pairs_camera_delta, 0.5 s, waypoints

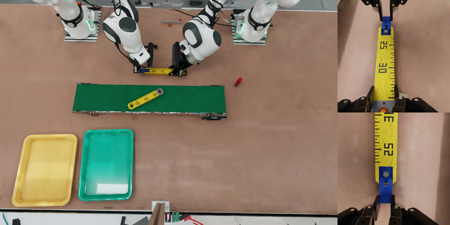R -170 -242 1142, 0 32 95, -1 95 -32, 21. L 10 -236 1153, -59 25 77, 2 -95 32, 35. Camera 1036, 1 -32 -95

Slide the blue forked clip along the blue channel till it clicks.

R: position x=+0 y=+0 z=+1 rotation rx=+0.6 ry=-0.2 rz=+0.7 grip=-21 | L: position x=+0 y=+4 z=+7 rotation rx=+0.2 ry=+0.3 rz=+0.0 grip=-34
